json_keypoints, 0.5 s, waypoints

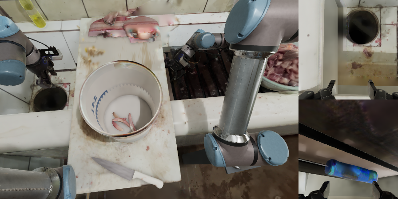R 479 -213 -64, -48 72 -51, -83 -55 0, 78. L 466 351 87, 0 0 -100, 100 -9 0, 61. Camera 30 12 758, 36 -12 -92, -19 -98 5
{"right": {"points": [535.7, -299.2, -2.6, 519.4, -186.3, -64.1, 438.0, -240.3, -64.1]}, "left": {"points": [466.6, 350.3, 206.9, 506.2, 347.0, 86.7, 426.0, 354.5, 87.1]}}

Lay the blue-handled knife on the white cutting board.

{"right": {"points": [537.5, -280.0, -22.8, 501.7, -170.4, -81.9, 431.5, -238.5, -84.8]}, "left": {"points": [466.5, 350.3, 206.7, 506.0, 346.9, 86.5, 426.1, 354.5, 86.8]}}
